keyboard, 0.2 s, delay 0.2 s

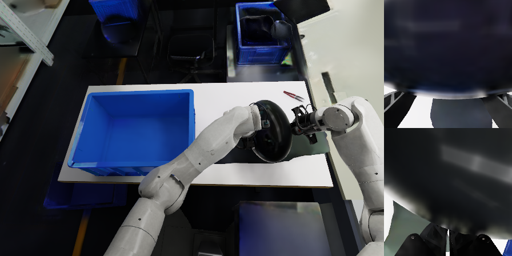R 348 747 338, -27 94 21, -41 -31 86, 0. L 174 747 330, 27 94 22, 7 21 -98, 82. Camera 874, -7 90 43, 100 8 0

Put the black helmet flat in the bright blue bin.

R> r1
